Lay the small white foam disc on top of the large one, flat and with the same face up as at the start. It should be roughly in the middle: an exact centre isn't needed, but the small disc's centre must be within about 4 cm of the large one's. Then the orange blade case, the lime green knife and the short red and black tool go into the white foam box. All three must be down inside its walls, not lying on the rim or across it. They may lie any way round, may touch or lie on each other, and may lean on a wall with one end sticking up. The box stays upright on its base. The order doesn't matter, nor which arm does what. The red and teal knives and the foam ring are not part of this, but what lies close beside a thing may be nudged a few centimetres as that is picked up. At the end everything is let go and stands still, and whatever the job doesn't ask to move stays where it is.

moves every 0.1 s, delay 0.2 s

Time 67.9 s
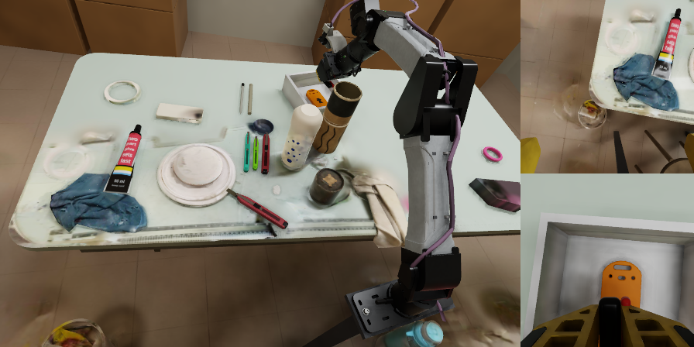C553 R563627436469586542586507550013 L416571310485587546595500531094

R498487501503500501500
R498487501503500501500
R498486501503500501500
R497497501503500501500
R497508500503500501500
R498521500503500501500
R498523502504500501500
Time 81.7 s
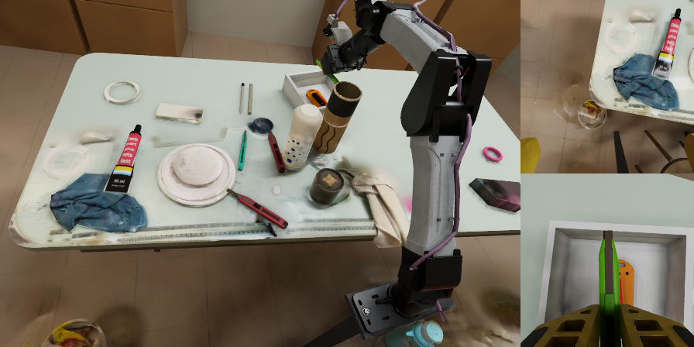C553 R565621435472584546588503548012 L416571310485587546595500531094

R488498501502495506490
R488501501502495506490
R488503501502496505490
R489502501502496505490
R489498502503496505490
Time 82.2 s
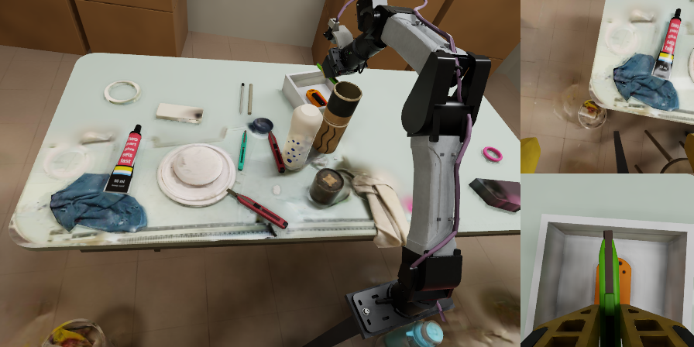C553 R566624435471585545587504549012 L416571310485587546595500531094

R489494503503496505490
R489491503503496505490
R489490503503496505490
R489490502503497506490
R489490502503497506490
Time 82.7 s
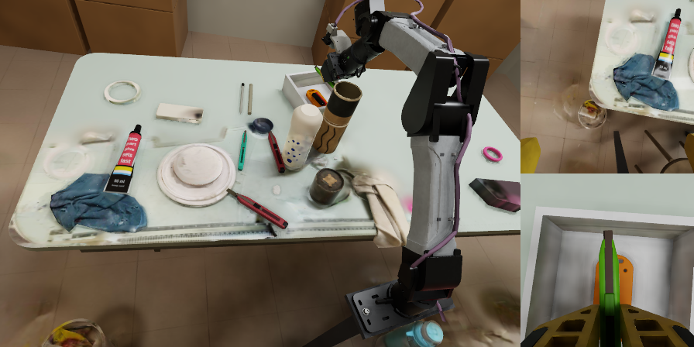C553 R566626435471585544587504549012 L416571310485587546595500531094

R489490502503497506490
R489490502503497505490
R490490501503497505490
R490490501502497505490
R490490501502497505490
R489489501502497505490
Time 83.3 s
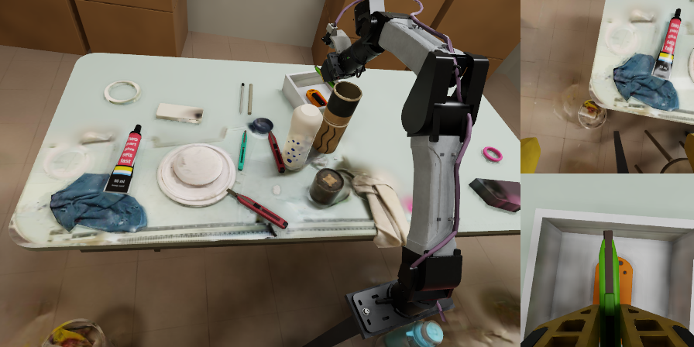C553 R566626435471584545587504549012 L416571310485587546595500531094

R489489501502497505490
R490489501502497505490
R490489501502497505490
R489489501502497505490
R490489501502497505490
R490489501502497505490
R490489501502497505490
R490489501502497505490
R490489501502497505490
R491489501502497505490
R492490502503498504490
R494491502502498503490
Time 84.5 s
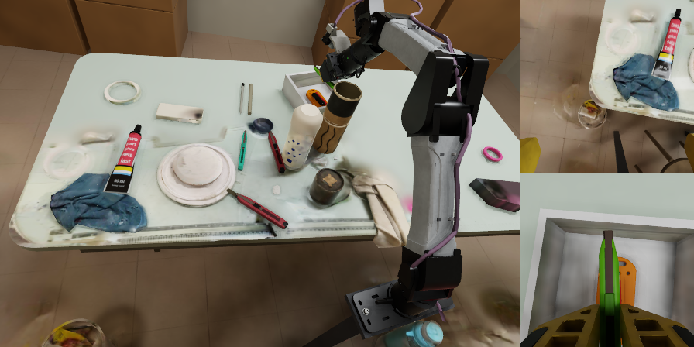C553 R564626435468584544586506551012 L416571310485587546595500531094

R496491502502499502490
R497492502
R498493502
R498493502
R498493502
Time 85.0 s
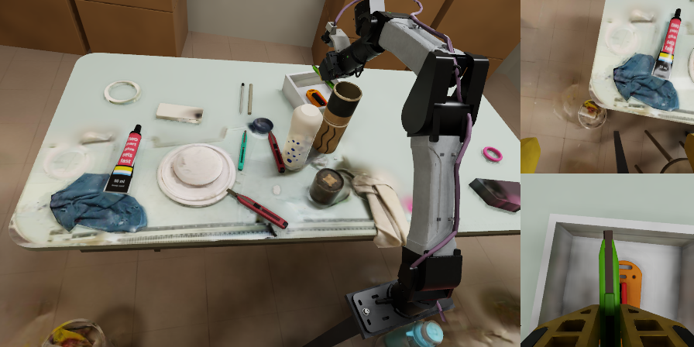C553 R563625435466583545585507551012 L416571310485587546595500531094

R498504501
R498516501
R498530501
R499537500
R498531503503500500490
R498525506504500501490
R498521507504500501490
R498522506504500501490
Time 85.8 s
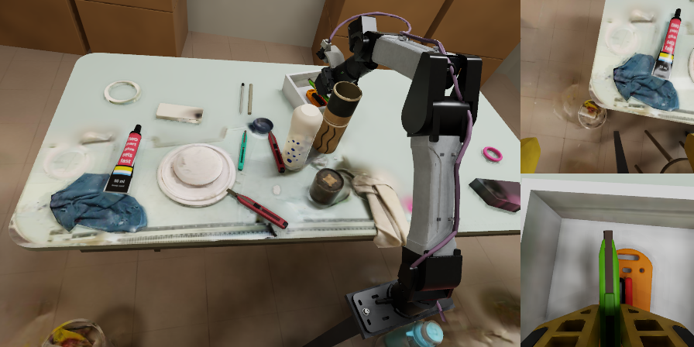C553 R563637434466584543585508551012 L416571310485587546595500531094

R498521503
R498518501
R499512501500500500514
R499509500499500500513
R499499498499500500511
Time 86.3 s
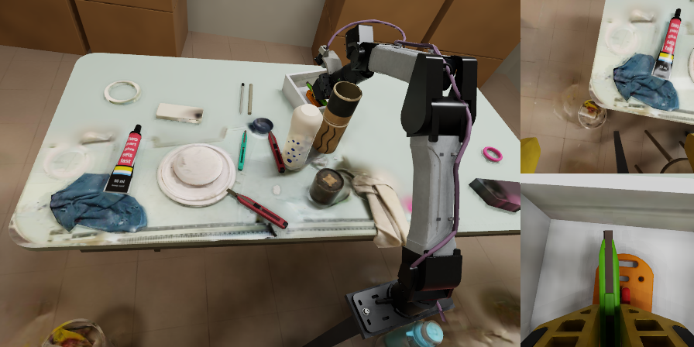C553 R563640435466581547585506552013 L416571310485587546595500531094

R499490498
R499476498
R499463499
R499455499
R499453496
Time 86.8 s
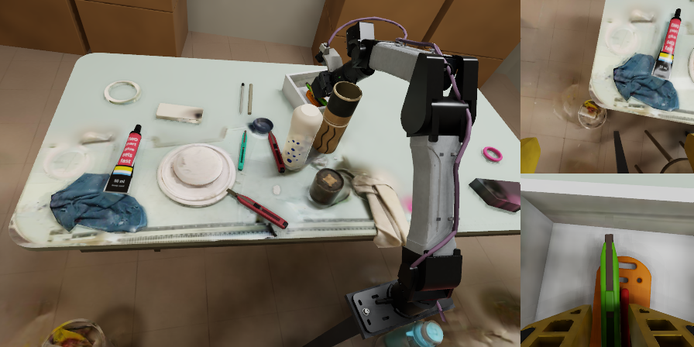C553 R563638436466582546585506552024 L416571310485587546595500531094

R502454492498500500540
R506455489497500500540
R518465485497503500540
R530473483497506500532
R540481481497508500522
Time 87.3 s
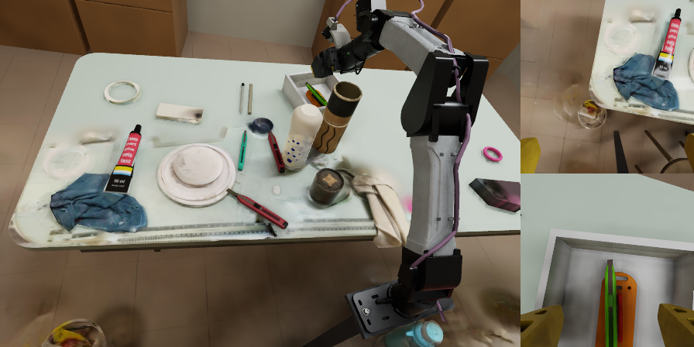C553 R563621437466581548585506552067 L416571310485587546595500531094

R544481481498509500507
R542479482500509500500
R539479483501508500500
R537479485501507500500
R536479487502507500500
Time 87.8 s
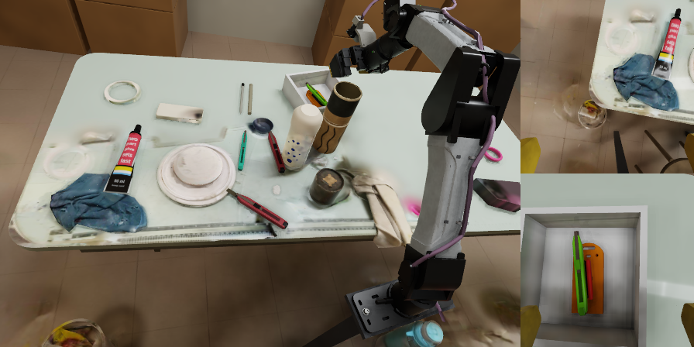C553 R581618431471583548591508541093 L416571310485587546595500531094

R526483490502504500500
R521485488502504500500
R517485489502503500500
R516485490502503500500
R516482492503503500500
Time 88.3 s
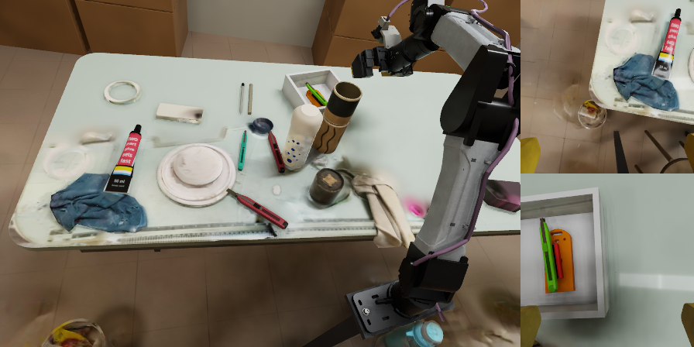C553 R593616428475583549594508534093 L416571310485587546595500531094

R512483493503503500500
R509485493502502500500
R507485494
R508486494502502500500
R509485493502502500500
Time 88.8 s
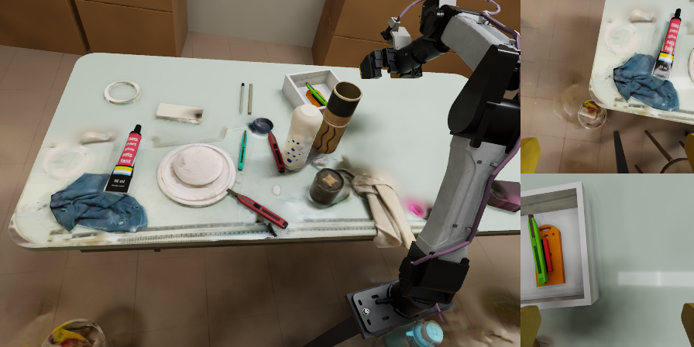C553 R597614427477583551595508530093 L416571310485587546595500531094

R510485492502502500500
R508485492
R504486492
R502487493
R499488493
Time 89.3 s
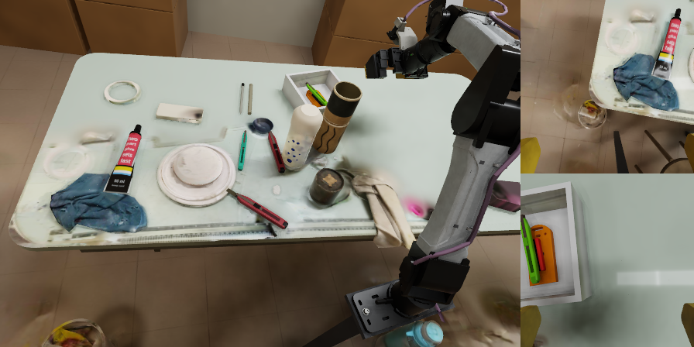C553 R601613427478583552596508528093 L416571310485587546595500531094

R499488494
R499488494
R500488494
R499488494
R499488494
R499488493
R500488494
R500488494
R499488493
R500488494
R500488494
R500488494
R500488494
R499488494
R500489494
R500493495
R500498496
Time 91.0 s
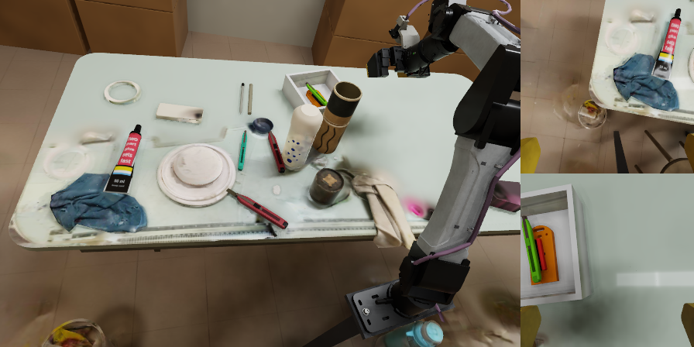C553 R601611426478582553596507528093 L416571310485587546595500531094

R500501496
R500500497
R500500497
R500500497
R500500497
R500500497
R500500497
R500500497
R500500497
R500499497
R500498498
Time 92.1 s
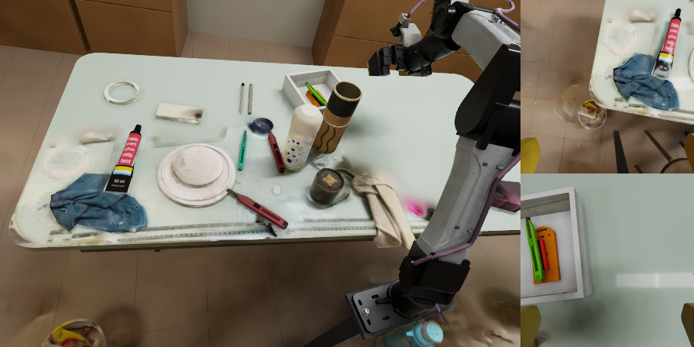C553 R601611426478582553596507528094 L416571310485587546595500531094

R500498499
hold
hold
hold
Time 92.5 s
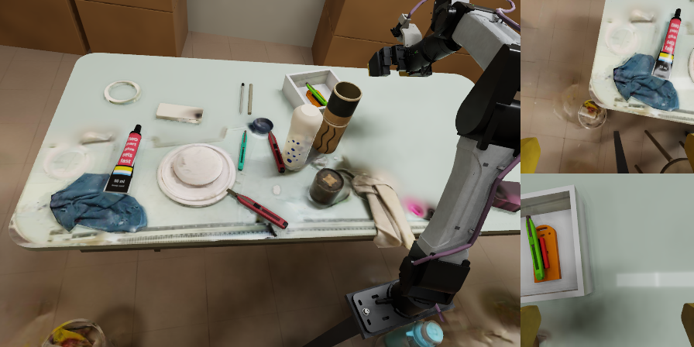C553 R601611426478582553596507528094 L416571310485587546595500531094

done
